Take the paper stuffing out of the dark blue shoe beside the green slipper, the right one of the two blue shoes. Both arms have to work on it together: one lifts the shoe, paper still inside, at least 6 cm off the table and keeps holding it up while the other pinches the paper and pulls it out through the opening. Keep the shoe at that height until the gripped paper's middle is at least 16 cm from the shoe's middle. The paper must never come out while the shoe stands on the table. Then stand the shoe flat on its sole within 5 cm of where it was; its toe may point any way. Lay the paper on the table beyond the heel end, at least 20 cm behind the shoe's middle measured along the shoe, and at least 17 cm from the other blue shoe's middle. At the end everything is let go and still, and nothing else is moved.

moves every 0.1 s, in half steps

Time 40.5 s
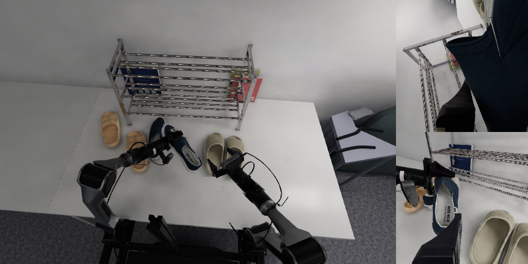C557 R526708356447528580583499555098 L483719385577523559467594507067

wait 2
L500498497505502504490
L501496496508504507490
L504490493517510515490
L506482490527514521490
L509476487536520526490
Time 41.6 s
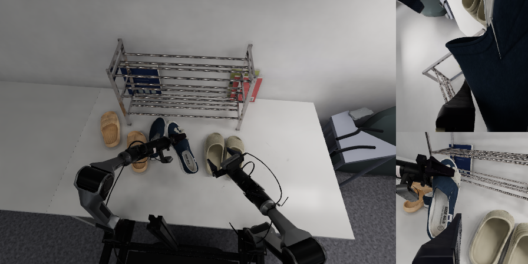C557 R526708356447528580583499555098 L486714381583522551455581538067

L502478489540518533490
L501478490540518533490
L499480492542518531490
L499480492542516531490
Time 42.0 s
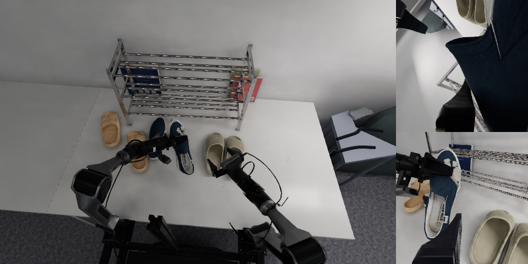C557 R526708356447528580583499555098 L488710379586524546451565559067

L501478493542516531490
L501478493542516531490
L501478493542516531490
L500484494533512526490
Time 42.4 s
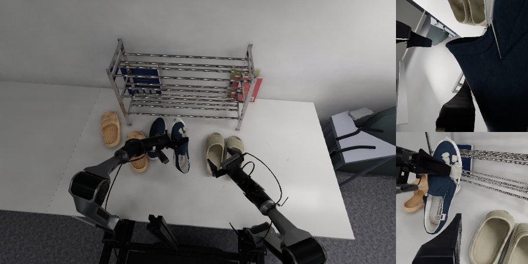C557 R526708356447528580583499555098 L489706377587526541451546574067

L498490499526508522490
L495496503518502516490
L493498505514500512490
L491500508511498509490
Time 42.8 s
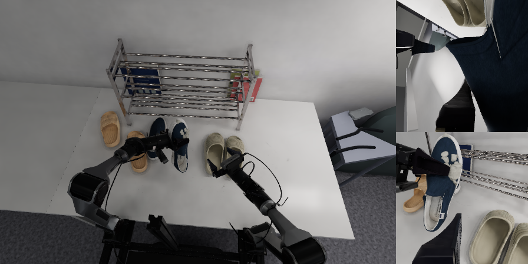C557 R526708356447528580583499555098 L490705376588528539452539579067

L492500509509496508490
L492500509509496508490
L492500509509496508490
L493498508506498505490
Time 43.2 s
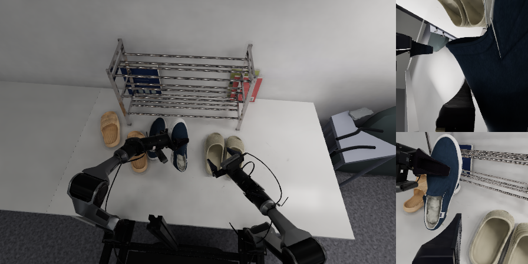C557 R526708356447528580583499555098 L489705377587529541451536579067

L496498505
hold
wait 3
L497504503495496496490
L496508505489492491490
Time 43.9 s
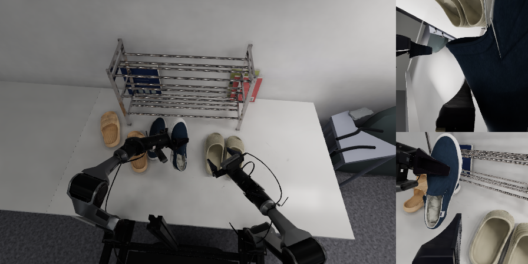C557 R526708356447528580583499555098 L489705377586529541450535580067

L492516509479488484490
L491524511469484478490
L489532512461480474490
L489536512457480473490
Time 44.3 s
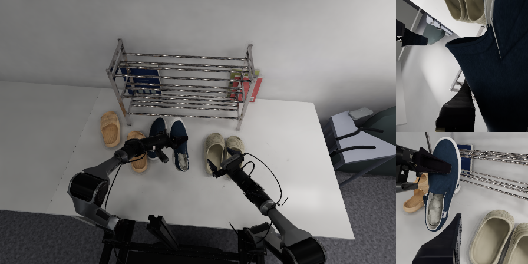C557 R526708356447528580583499555098 L488706379585526546448549570067

R496504499497498500500 L489538512456480472490
R493506496 L491536511457480470490
R484512488492494503500 L491536511457482470490
R476520485488492505500 L491534511458482469490
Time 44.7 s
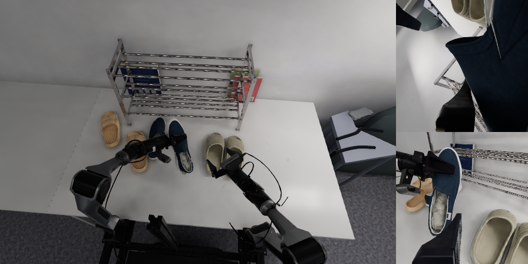C557 R525708355446529579583501556098 L486710381583525551448567553067

R470526479483492507500 L492532509457482467490
R467532477483490504500 L492532509457480467490
R467538477480490504500 L492532509457480467490
R467542477478490504500 L492534509457482467490
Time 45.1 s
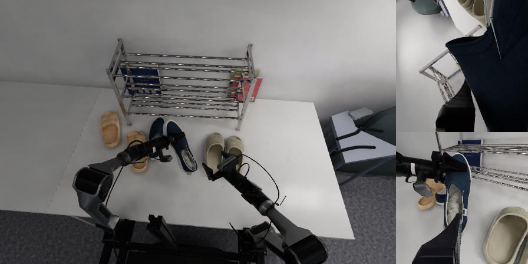C557 R520710352440531574579508561098 L484714383580524555453582533067

R467544477479490503500 L493532508460482467490
R470544476480490501500 L496530505463484470490
R479538482483492501500 L497524503470488474490
R482536484484494500500 L499518502477492480490
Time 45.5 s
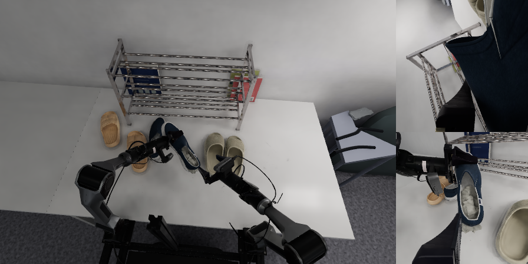C557 R515713349436535568576515563098 L483717386577524559460590516067

R483532485486494501500 L501514496482496484490
R483530485489494501500 L502512494485498487490
R485528487489494501500 L502514494486498488490
R486524488489496501500 L502514494486498488490
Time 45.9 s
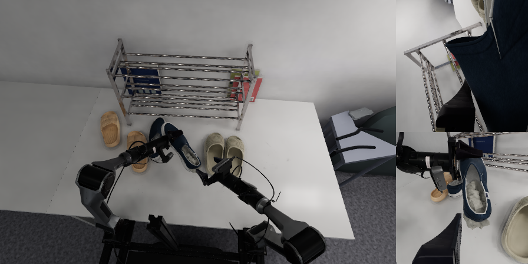C557 R513716347434538565574518565098 L483718386577524560463592512067

R486522488490496502500 L502514494488498489490
R486522488492496501500 L502512494489500491490
R492522491493496499500 L504512493491500492490
R495520493493498499500 L504512493491500492490
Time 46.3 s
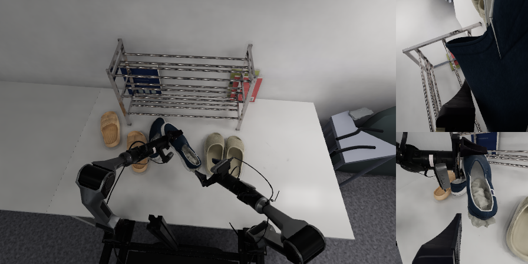C557 R511717346433539563573520565098 L483718386577524560464593509067

R498518496494498500500 L502510494494500492490
R498516496 L504504495497500495490
R497516495
R498516496
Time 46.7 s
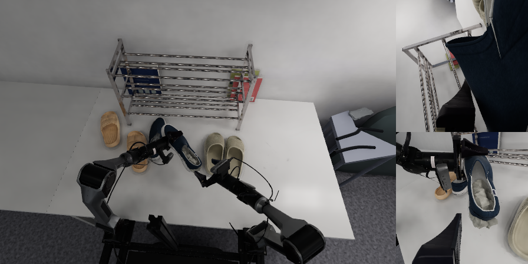C557 R511717346432539562572521566098 L483719385577523560466594507067

R500514497
R498508499
hold
hold
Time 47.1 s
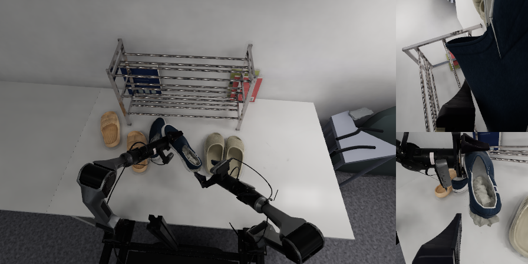C557 R511719345432540561572522566098 L483719385577523559467594507067

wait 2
R488510511
R476522521498500499500
R461532535
R455530543500500500500
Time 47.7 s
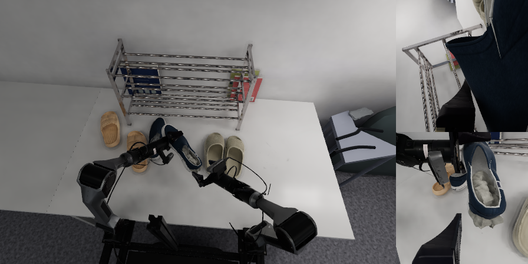C557 R507725349433543560573523565098 L483719385577523559467594507067

R464514535
R468510530
R468510528503498500500
R468512528
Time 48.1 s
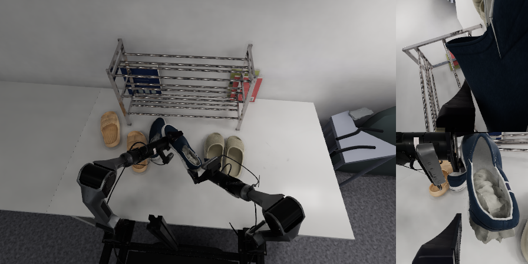C557 R503729353433544560573523565098 L483719385577523559467594507067

R475506523
R477502520
R480500517
R481498515
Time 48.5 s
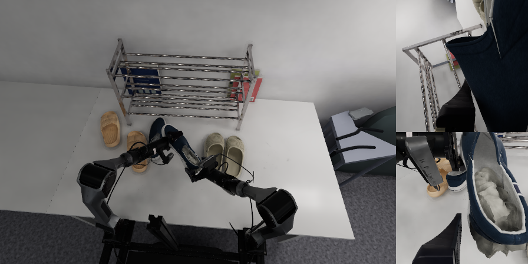C557 R500732356433545559573523565098 L483719385577523559466594507067

R481498515
R482498514
R482496514503498500500
R484496512
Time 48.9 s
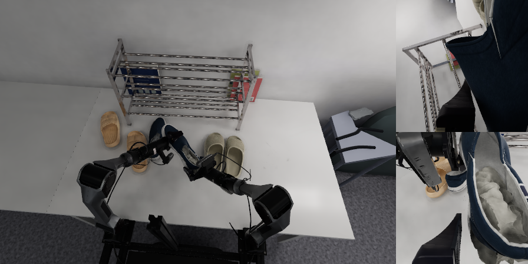C557 R498733357433544559573523565098 L483719385577523559466594507067

R486494509503498500460
R490496505503498500460
R493494505503500500460
R496494505503500500460
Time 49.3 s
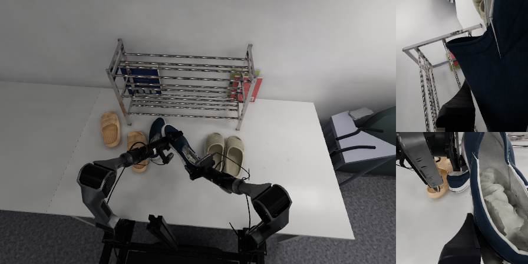C557 R497733358432544559572523565069 L483719385577523560466594507067

R498494506503500500460
R498494506503500500460
R498494506
R496494505
R497494503
R499494504
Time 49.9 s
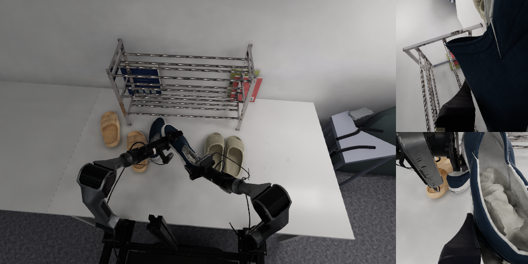C557 R497733358433544559572522566069 L483719385577522560467594508067

R499494504
R500496503
R499496502
R499496502
R499496502
R499496502
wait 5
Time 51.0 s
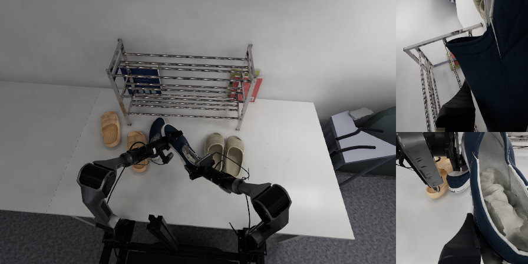C557 R496733358433544559572522566069 L483719385577522560467594508067

L501502498497500500534
L500502500497500500534
L501500498498502499527
R498494499 L493504505506500505508
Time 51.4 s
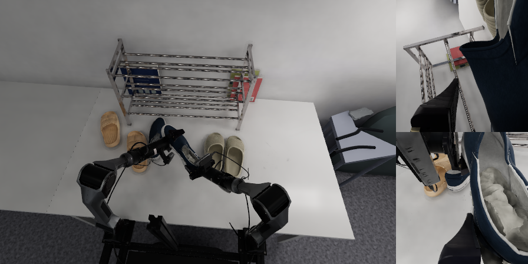C557 R497734358434546559573520566069 L484719384578522559470595504099

R497490497500500506490 L490504505508500507500
R497490497500500506490 L492504506506500505500
R498492499 L493504505
R498492499 L495502503
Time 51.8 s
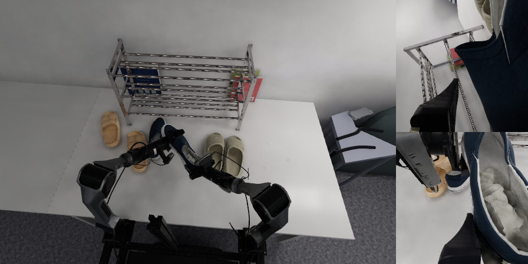C557 R496734358433545559572522565069 L484719385578522559468594507099

R500494497 L496502502
hold
hold
hold
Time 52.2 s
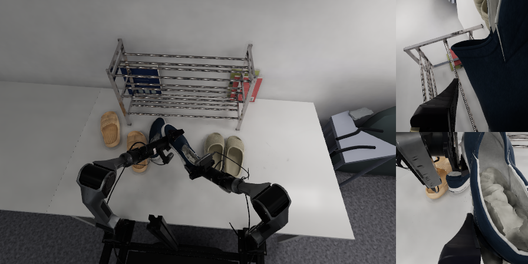C557 R496733358433545559572523565069 L483719385577522559467594507099

hold
hold
hold
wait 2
L487498491
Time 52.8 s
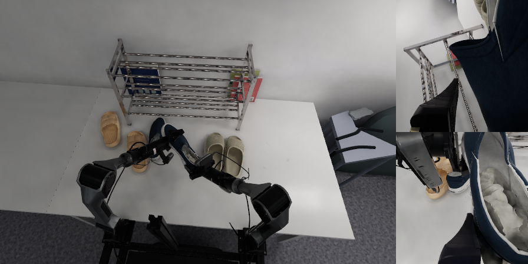C557 R496733358433545559572522565069 L483719385578522559467594507099

L475494480
L455490463
L442484451
L434482445
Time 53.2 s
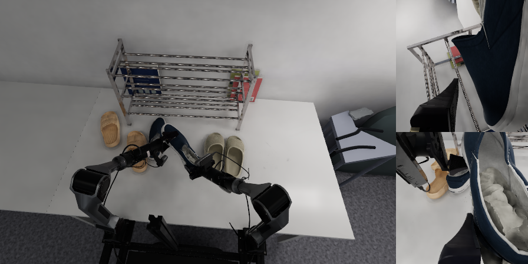C557 R496733358433545559572522565069 L475716380577522560467594508099

L440466444498498493500
L448452447496494486500
L456442450496492480500
R500496503502502501490 L465430461493488472500
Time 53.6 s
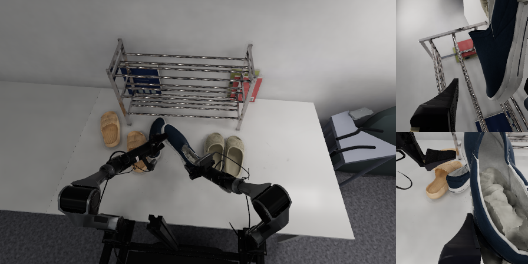C557 R496733358433545559572522565069 L467708373576517562474596507099

R499492504 L475424470491486468500
R499490504504504501490 L483430480490488469500
R499476510509506502490 L481428486488486468500
R498464517512510505490 L477426490485482466500
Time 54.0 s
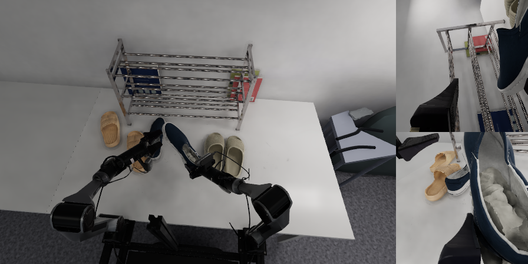C557 R497731359434543562574521564069 L464695369575506566489599503099

R495464514512510505490 L477434496485482468500
R493444523520514507490 L473422500485480463500
R492420533526518510490 L470404503485480460500
R491394543536522513490 L468382504483478453500
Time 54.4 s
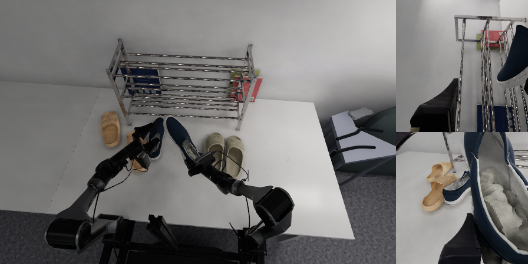C557 R497724362438535570578517561069 L460682368569497573508600496099

R493376550541524517490 L469374505483478450500
R493370553544526517490 L472370505481480449492
R496368553542528516490 L472368505482480447492
R498366551542528513490 L472362502482482447491
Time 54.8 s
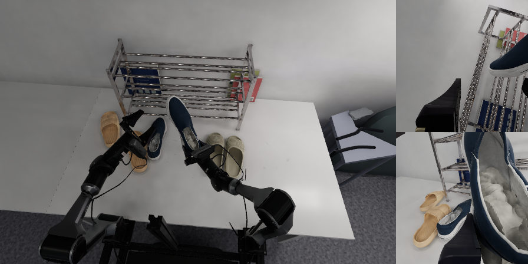C557 R496705371447513584585511552069 L457660369559486580534594492091

R500366548542530513490 L473360500484482446495
R502366547540530512490 L474358496484484446494
R500368545540530512490 L477362493482486447500
R499374544539530507490 L481368488481488446493
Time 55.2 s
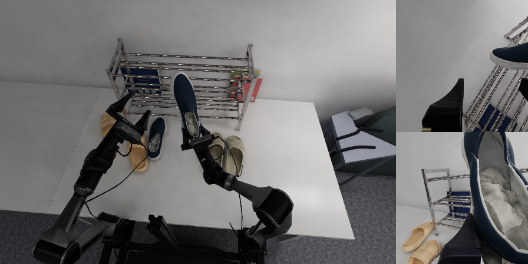C557 R497681379461488591592507540069 L454636368547476585560580490083

R496380541537530506490 L483372485481490446495
R494380537536530505490 L491388486478494449493
R492380536536530502490 L497402492473498449495
R492382530536530502490 L511426494467502453493
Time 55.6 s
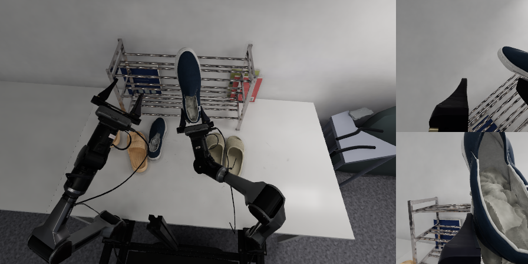C557 R498662384477469592596505526069 L452615364538469587578561488076

R492386527537528500490 L522444496465506456495
R491400522533526499490 L531468498465506464494
R490410518530524497490 L534482501468506472500
R487432515522518496490 L533496502472506481500
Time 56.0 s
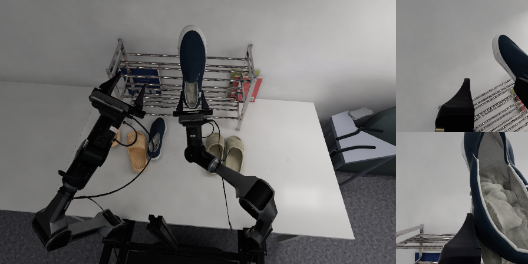C557 R499642388493450586599504510069 L457606362536476590588539475068

R487436515524518494490 L538502499475508483495
R485434514525518493490 L546504496473510482495
R484448512521516492490 L542508497476508485500
R485442508525518490490 L548514497477508487495
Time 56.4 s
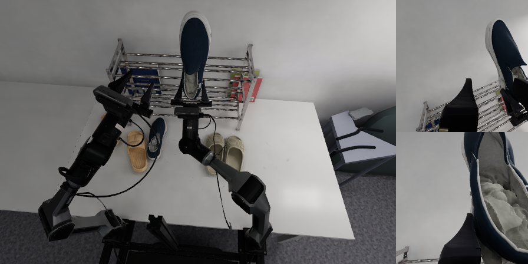C557 R500629389504437577600504498069 L464604361540483590590526465062

R486434507531522490490 L556516494477510487495
R486430504533524487490 L563518489475512489493
R486430501536526484490 L566522489475512489500
R487438497534526482490 L563524489478510491494
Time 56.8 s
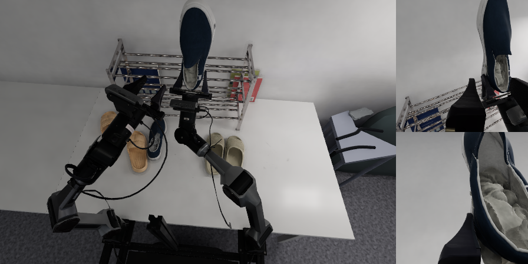C557 R502615388514422561599505484069 L474606359545490589589515456054

R486446495534528482490 L560524489480510493500
R485458492531528480490 L552522490484508494500
R484468494530528478490 L543520490486506495500
R479484500518518479490 L529516494490504496500
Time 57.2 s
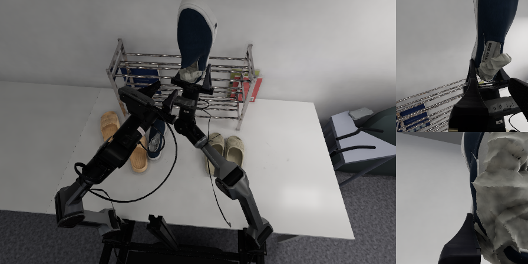C557 R504606385519410540595506468069 L482608357550494587587508451051

R477492501513516479490 L522514496491502498500
R478496504510514480490 L517514496493500499500
R476498506510516480490 L515512498493500499500
R475502510506512481490 L513512498494500500500
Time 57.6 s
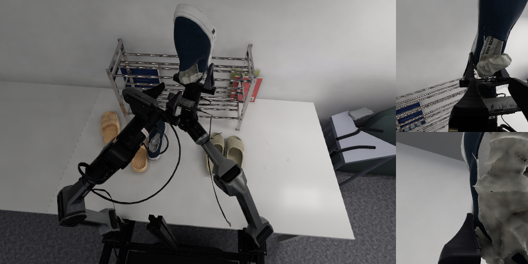C557 R506602381518406527591506460069 L485609356551495586586506449051

R475504513503510481490 L510510498
R475506513502508483490 L508510499
R478506513502510483490 L507510501
R478506513503510481490 L507510501
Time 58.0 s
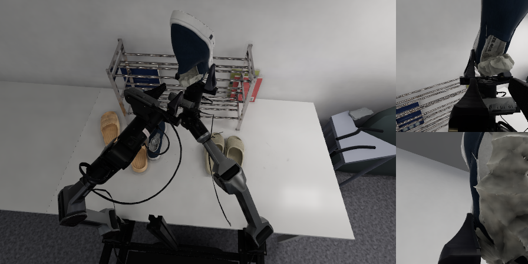C557 R506601378516403519589506455069 L485609356551496586586505449051

R477510517499506483490 L506510500
R475512523495502488490 L506508500
R472514526491500489490 L504508501
R472514529488498489490 L504510501
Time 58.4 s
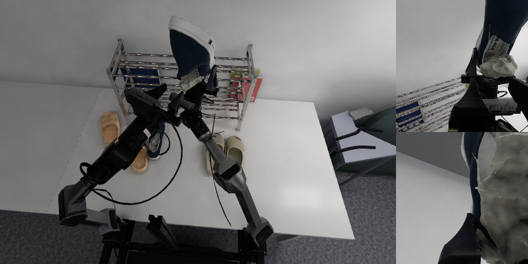C557 R507600377516402514588507452069 L486609356551496586586505449051

R469516532486498488490 L503508500
R469514532486498488490 L503504500
R475508526489498491490
R481506518492498493490
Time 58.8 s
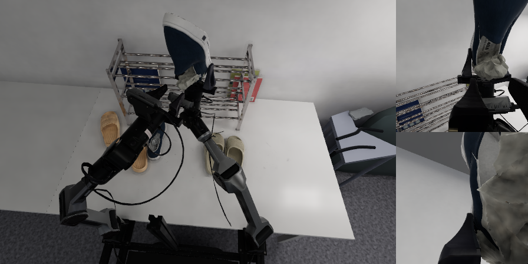C557 R505601380512403519588502452069 L486610356551497586586505450051

R488506511495498496490
R495504503
hold
R504498495
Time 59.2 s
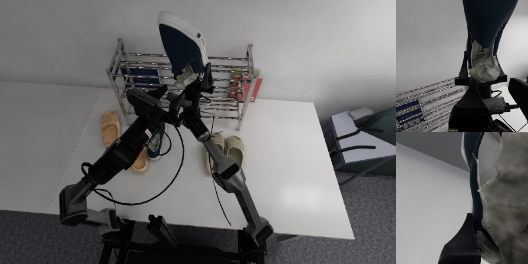C557 R503603382510403521588499453069 L486610356551497586586505450051

R505496494
R504496495
R504496495
R504496495
R503498497
hold
R503498497
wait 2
L504504511497502495500
L510506522496502489500
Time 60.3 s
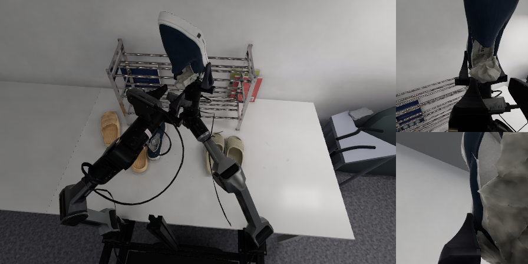C557 R503603382510403521588499453069 L486610357550497586586504450051

L522506541496502486500
L533506550496504489500
L532506542497504492500
L528500535498504493500
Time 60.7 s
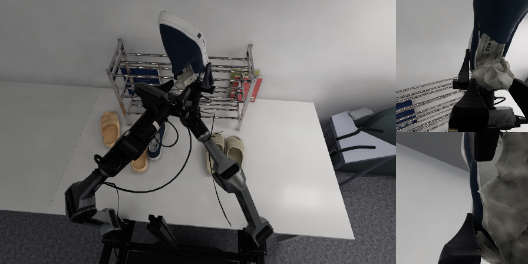C557 R503602381510403521588499452069 L491612364551497586586499449051

L519492530
L515490529
L514492523
L513494519
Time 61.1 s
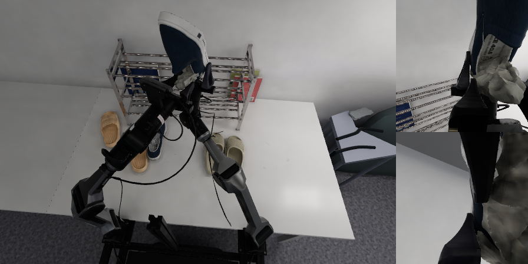C557 R503602381510403521588499452069 L493612368551497586586498449051

L511494518
L510492516
L510492516
L506494511
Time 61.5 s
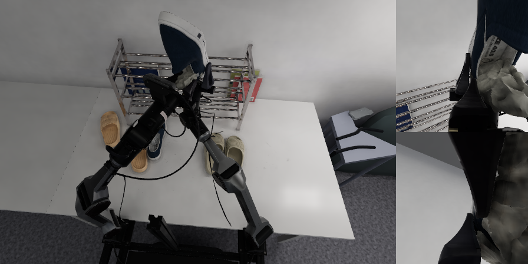C557 R503602381510403521588499453069 L495611371551497586586498449051

L504496511
L504494511
L503492508503502497495
L502494504503502497495
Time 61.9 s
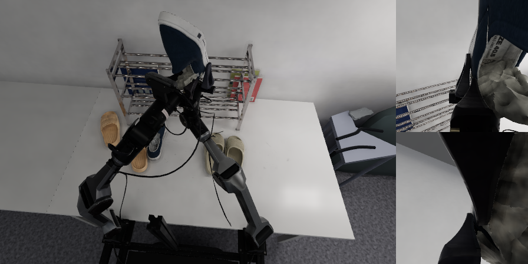C557 R503602381510403521588499453069 L496611372551497586586498449048

L500494503501502498490
L499494502501500498490
L499494502501500498490
L499498502501500498490
